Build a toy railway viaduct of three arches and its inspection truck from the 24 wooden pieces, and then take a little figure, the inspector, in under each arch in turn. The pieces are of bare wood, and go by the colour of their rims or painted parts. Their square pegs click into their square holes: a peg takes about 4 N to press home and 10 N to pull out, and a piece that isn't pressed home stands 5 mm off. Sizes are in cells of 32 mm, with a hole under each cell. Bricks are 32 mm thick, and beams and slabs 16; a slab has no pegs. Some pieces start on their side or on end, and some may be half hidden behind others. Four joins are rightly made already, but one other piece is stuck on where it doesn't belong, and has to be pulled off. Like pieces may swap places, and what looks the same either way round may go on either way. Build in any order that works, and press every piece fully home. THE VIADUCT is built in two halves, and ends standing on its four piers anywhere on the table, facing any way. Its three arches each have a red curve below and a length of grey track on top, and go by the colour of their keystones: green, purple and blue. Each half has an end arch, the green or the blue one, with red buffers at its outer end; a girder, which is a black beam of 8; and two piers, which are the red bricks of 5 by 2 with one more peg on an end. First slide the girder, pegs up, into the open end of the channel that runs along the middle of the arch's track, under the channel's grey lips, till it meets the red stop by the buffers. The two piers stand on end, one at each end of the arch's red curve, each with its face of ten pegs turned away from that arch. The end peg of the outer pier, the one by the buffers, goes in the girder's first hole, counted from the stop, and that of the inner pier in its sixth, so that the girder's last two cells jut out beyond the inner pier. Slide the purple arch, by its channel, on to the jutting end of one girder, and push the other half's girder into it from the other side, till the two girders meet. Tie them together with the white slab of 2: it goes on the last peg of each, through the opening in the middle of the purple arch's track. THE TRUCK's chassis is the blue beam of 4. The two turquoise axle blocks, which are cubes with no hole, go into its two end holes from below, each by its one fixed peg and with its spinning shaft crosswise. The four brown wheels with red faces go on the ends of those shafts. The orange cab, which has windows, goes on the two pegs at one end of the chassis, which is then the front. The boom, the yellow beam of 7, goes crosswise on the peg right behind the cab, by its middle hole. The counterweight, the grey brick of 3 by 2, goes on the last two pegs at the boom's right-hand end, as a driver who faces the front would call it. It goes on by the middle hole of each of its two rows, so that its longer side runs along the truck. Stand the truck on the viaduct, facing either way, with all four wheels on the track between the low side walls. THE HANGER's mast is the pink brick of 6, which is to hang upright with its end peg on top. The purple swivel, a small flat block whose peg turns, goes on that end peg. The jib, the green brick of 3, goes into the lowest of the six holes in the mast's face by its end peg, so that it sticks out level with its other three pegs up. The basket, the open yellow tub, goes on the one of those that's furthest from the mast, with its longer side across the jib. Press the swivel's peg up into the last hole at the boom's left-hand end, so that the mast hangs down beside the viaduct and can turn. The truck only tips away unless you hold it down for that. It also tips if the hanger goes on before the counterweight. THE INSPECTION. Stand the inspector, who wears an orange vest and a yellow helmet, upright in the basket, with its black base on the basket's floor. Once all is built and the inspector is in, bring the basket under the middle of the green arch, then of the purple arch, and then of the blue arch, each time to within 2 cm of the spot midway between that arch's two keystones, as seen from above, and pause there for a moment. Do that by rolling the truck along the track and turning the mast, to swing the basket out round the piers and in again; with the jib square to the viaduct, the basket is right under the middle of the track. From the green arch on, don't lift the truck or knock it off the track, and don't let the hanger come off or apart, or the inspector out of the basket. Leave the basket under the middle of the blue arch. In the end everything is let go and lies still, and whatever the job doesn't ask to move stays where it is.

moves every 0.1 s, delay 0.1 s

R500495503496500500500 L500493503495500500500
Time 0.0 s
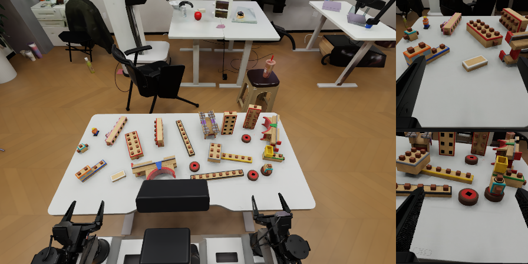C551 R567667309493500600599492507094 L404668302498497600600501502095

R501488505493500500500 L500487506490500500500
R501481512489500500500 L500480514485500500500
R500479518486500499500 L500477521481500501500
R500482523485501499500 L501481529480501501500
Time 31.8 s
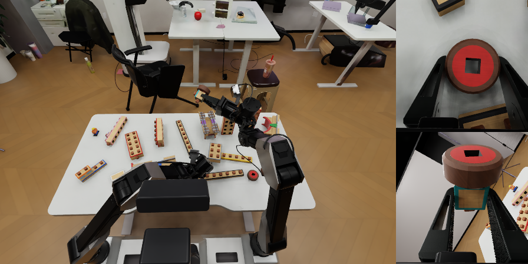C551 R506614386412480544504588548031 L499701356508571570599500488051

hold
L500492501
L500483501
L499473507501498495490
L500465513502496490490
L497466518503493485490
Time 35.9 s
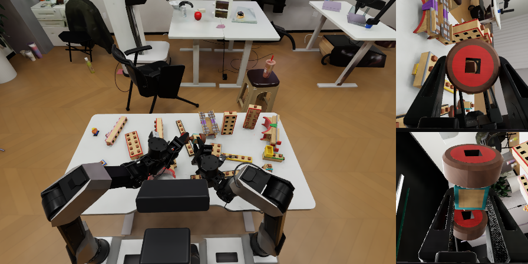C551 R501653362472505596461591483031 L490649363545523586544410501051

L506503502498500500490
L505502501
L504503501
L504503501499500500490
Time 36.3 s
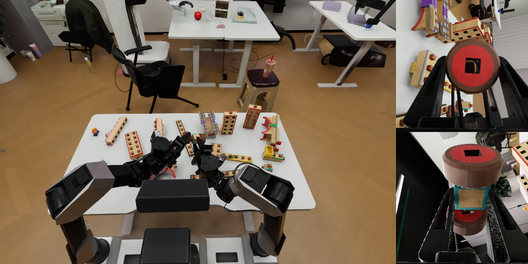C551 R501653362471505596461590483031 L492649363546524586543410503051

L504502501
L504501501
L503501501
L502501500
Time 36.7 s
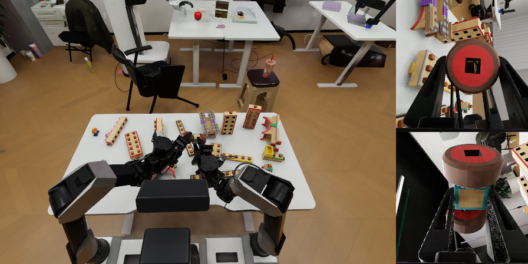C551 R501653363473506596461591484031 L493650364545525586543410503051

hold
hold
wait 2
L498502500
L495502499
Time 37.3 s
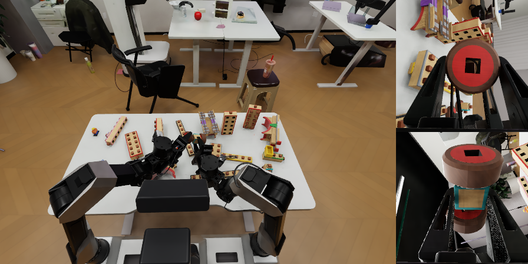C551 R501653363473506596461591484031 L493650364545525586543410503051

L497502498
L500502496
L500502496
L501501496
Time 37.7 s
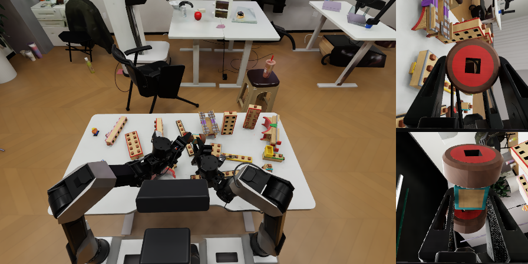C551 R500653362471506596461591483031 L492650364545525586543410503051

L500501499
L500500502
L499501503
L499502504
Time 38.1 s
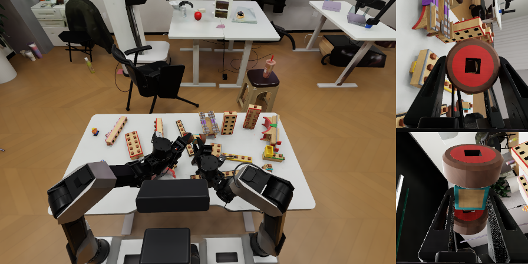C551 R501653362472506596461591483031 L493650363545525586543410503051

L499502503
L498503503
L500502500
L501502497
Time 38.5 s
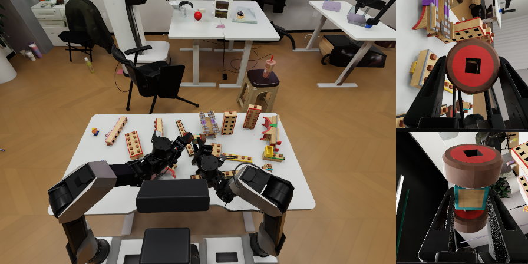C551 R501653362472506596461591483031 L492650364545525585543410504051

L502502498
L503501499
L502502499
L502502499
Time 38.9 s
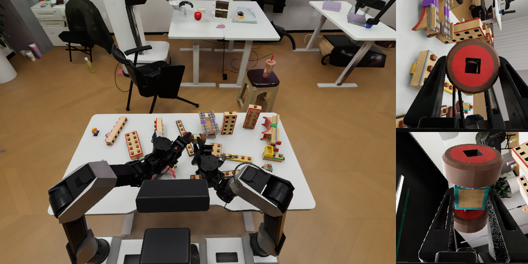C551 R501653363472506596461591483031 L493650364545525586543410504051

L502502499
L502502499
L502502499
L501502499
L501502499
L501502499
L501501499
L501501499
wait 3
L498500499
L495499499
L493497499
L492496501
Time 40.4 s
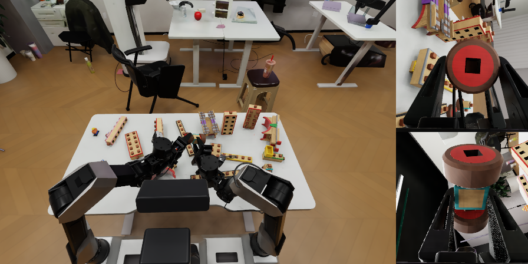C551 R500653362470506595461591483031 L493651363546525585543410503051

R503500502 L493496502
R504500503 L493497503
R503500503 L494496503
R502501502 L494497503
R502501501 L494497503
R502501501 L494498502
R502501501 L496498502
